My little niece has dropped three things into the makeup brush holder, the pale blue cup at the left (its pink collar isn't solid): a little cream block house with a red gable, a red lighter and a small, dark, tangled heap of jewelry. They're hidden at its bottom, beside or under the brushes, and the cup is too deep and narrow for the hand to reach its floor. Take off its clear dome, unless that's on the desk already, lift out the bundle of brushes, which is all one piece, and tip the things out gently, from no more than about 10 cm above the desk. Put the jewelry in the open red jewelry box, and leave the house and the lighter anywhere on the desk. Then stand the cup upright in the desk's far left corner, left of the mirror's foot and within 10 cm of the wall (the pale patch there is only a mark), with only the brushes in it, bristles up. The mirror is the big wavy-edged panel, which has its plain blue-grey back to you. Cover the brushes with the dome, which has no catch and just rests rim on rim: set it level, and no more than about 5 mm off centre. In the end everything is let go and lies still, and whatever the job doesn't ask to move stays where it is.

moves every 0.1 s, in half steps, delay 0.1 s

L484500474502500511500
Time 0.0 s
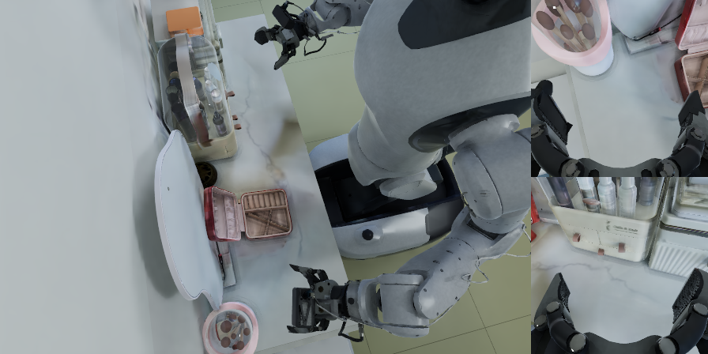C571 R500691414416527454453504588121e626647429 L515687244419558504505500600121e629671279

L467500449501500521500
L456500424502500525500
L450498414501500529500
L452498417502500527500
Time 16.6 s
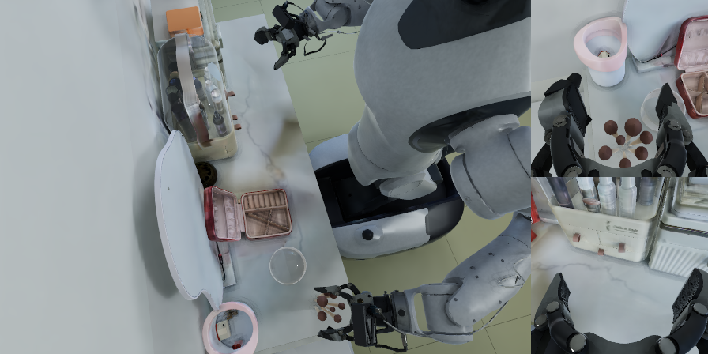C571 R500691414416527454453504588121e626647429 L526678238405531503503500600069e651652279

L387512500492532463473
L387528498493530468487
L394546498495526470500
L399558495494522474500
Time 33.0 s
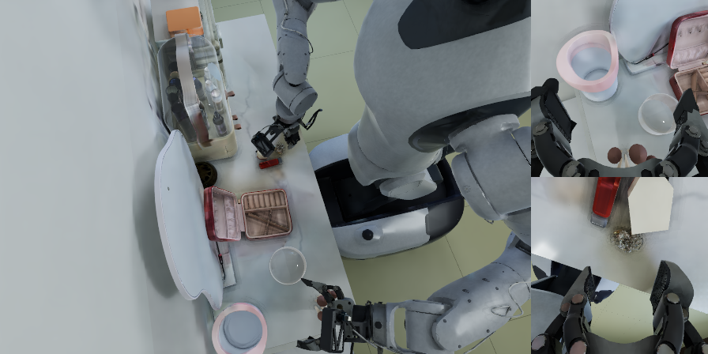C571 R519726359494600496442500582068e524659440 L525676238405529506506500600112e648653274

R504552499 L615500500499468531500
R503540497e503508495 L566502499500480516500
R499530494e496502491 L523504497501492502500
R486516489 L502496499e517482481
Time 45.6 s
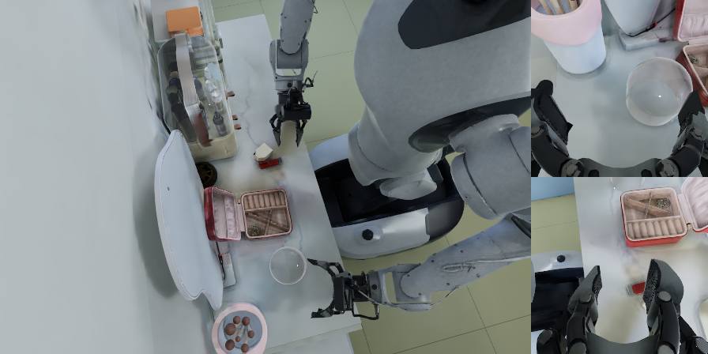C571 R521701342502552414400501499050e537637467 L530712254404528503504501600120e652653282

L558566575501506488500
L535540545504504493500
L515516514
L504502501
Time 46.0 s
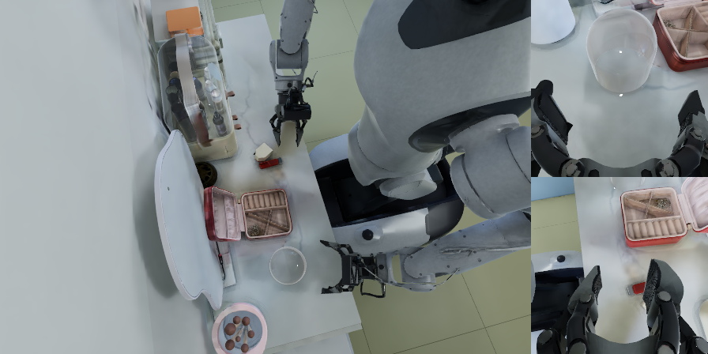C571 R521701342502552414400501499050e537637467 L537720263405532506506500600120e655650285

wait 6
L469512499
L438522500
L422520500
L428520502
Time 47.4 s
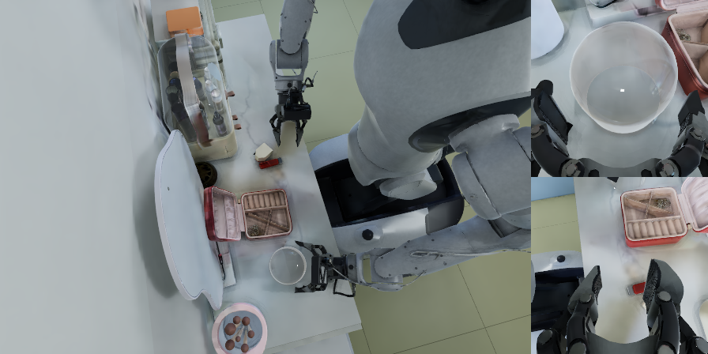C571 R521701342502552414400501499050e537637467 L520727263406533507507499600120e643663283

L475508502500500500460
L489502502500500500460
L496500501500498500460
L498500501500498500460
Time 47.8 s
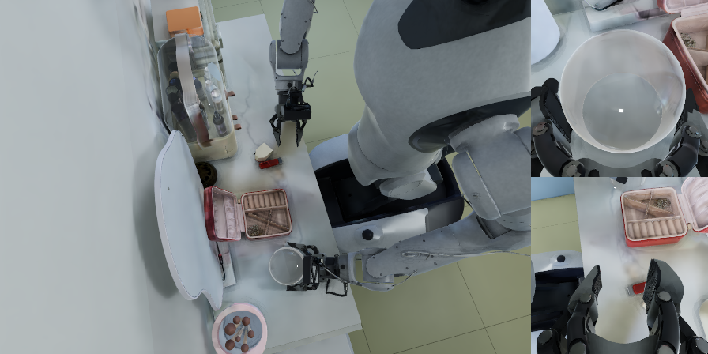C571 R521701342502552414400501499050e537637467 L516729264406533506506499600112e640665282

L498500501500500500460
hold
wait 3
L495466495
L493430488
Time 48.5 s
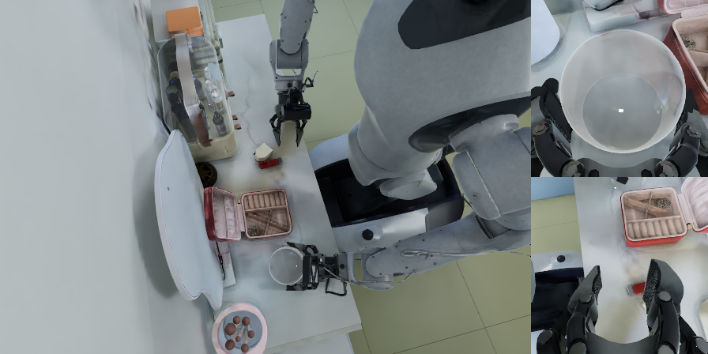C571 R521701342502552414400501499050e537637467 L515727264406534507507499600112e640665282

L483394476
L481382469
L476374464
L476374464
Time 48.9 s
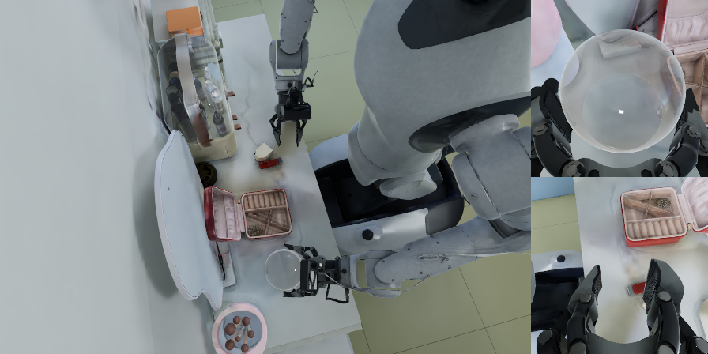C571 R521701342502552414400501499050e537637467 L512709259406534507506498600112e642663281

L475374465
L473370465
L465376455
L457384445
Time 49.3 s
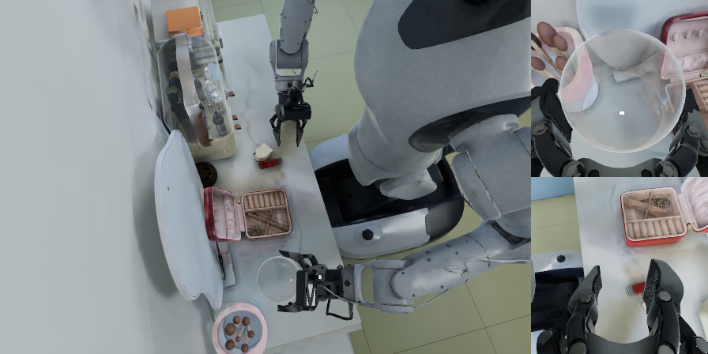C571 R521701342502552414400501499050e537637467 L507685253406534507506498600112e640663274

L448414432497500505490
L442440423497500505490
L439474416
L438490416e424508445
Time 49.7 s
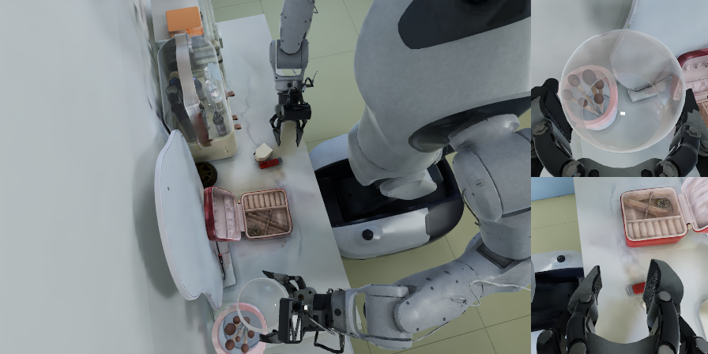C571 R521701342502552414400501499050e537637467 L497671239406533507507499600112e629666261

L441504420e428506455
L442504423
L463498454
L487494485
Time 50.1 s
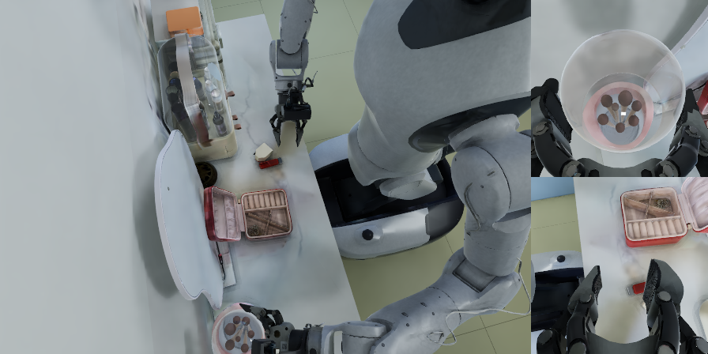C571 R521701342502552414400501499050e537637467 L486672224406533506506499600112e616666251

L498496501
L500496500
L500496500
L500496500
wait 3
L500534500
L500570500
L503598505
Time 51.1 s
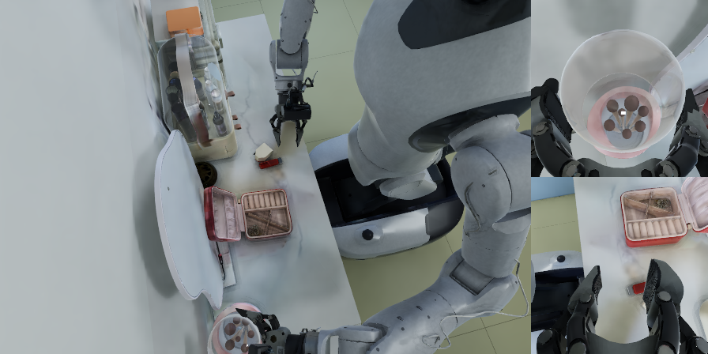C571 R521701342502552414400501499050e537637467 L485675223405531506507500600112e615667251

L503594505
L501572504
L501552504
L499534504
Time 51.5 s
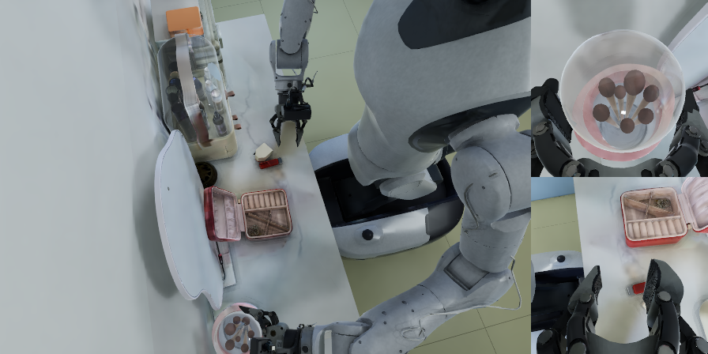C571 R521701342502552414400501499050e537637467 L485690223405532506507500600112e615669254

L500528502
L500516502
L499508504
L497502503
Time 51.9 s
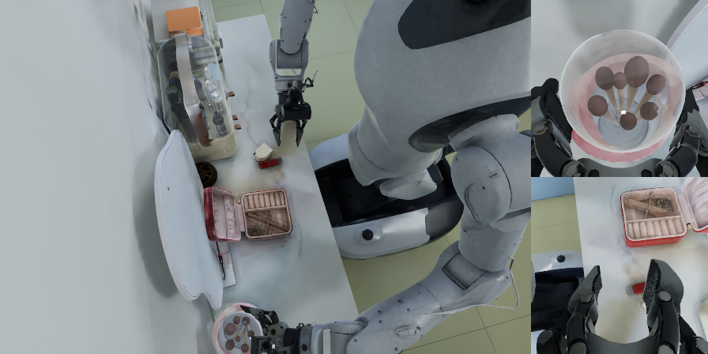C571 R521701342502552414400501499050e537637467 L485695223405532506506499600112e615669255

L499502504
L499504504
L500504502
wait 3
L502502500500500498514
L506500501500500498510
L525494500500500500508
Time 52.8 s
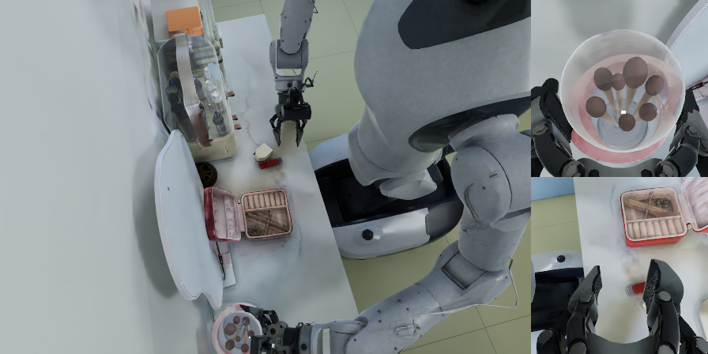C571 R521701342502552414400501499050e537637467 L485695223406533507507499600118e616669256

L540482497
L565476495
L581470494
L592468493
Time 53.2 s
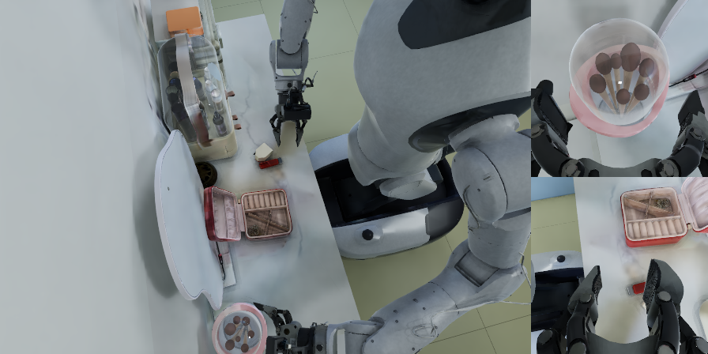C571 R521701342502552414400501499050e537637467 L497691223405532507507499600120e625666258

L594466493
L557480493
L522494495
L502496500
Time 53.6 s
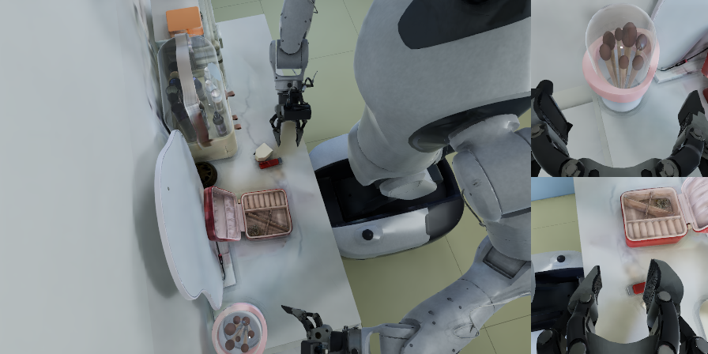C571 R521701342502552414400501499050e537637467 L508687222406532507507499600120e634663260

L500496500
L500496500
L500496498
hold
hold
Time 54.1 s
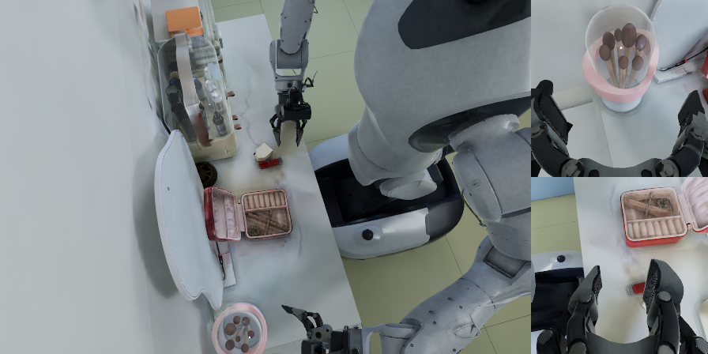C571 R521701342502552414400501499050e537637467 L508686222405532506506499600120e634663261

hold
hold
hold
hold
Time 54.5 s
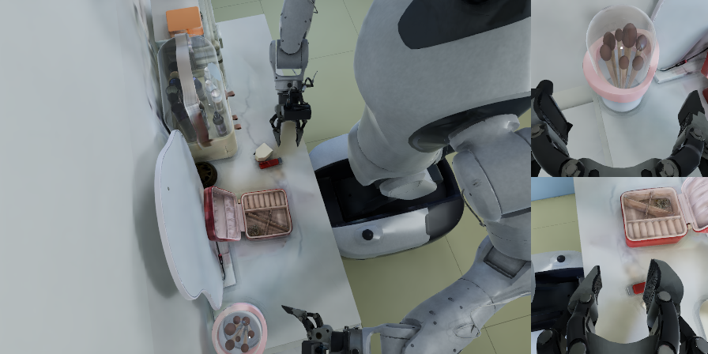C571 R521701342502552414400501499050e537637467 L508686222405532506506499600120e634662261

hold
hold
hold
hold
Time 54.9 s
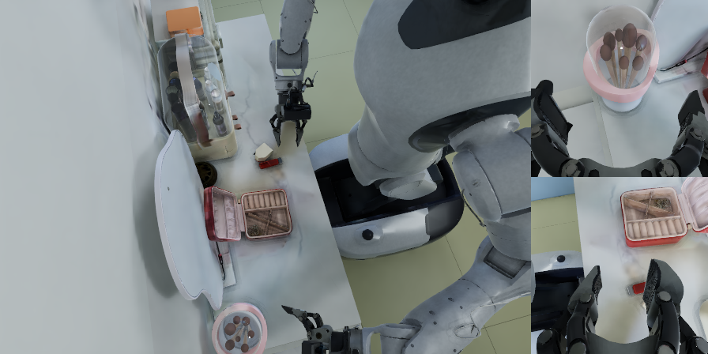C571 R521701342502552414400501499050e537637467 L508686222405532506506499600120e634662260

hold
hold
hold
hold
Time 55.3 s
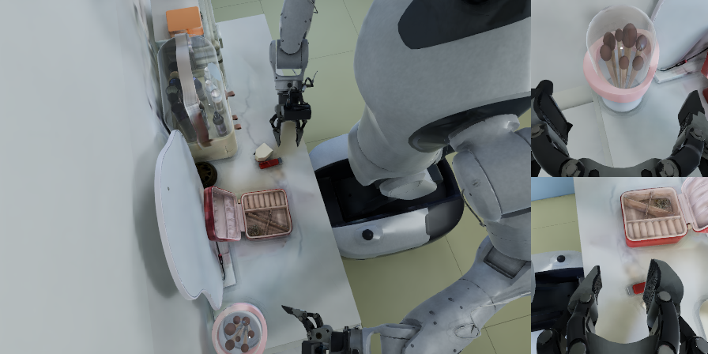C571 R521701342502552414400501499050e537637467 L508686222405532506507499600120e634662260

done
